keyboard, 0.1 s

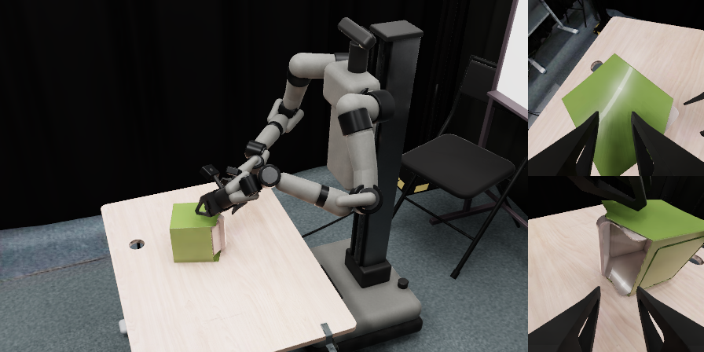R -120 1152 1497, -35 38 -86, -93 -6 36, 44. L -184 1079 1399, -68 66 32, 60 25 76, 38. Camera 1245, 0 56 83, 100 0 0

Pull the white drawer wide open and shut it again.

R> d2 f1 s1 L> a3 r2 s2 q1 l1 z2
